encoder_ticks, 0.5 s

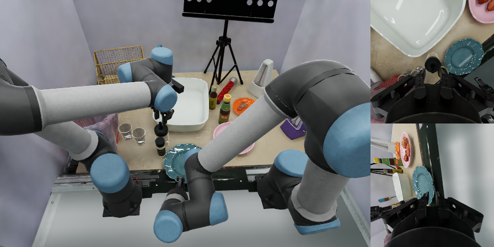R joints -85 -76 130 -129 -135 202, 8 74 64, 72 -14 -68, -67 13 -73, 22. L joints -234 -110 131 -103 -91 -5, 273 151 168, -9 11 -99, -75 -66 0, 39. Camera -386 72 867, 67 -3 -75, -5 -100 -1
1079,1189,3532,585,516,4352,22,-620,798,3539,875,1016,1987,39

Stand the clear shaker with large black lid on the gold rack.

1079,1189,3532,585,516,4352,22,-622,810,3574,829,1016,1984,37
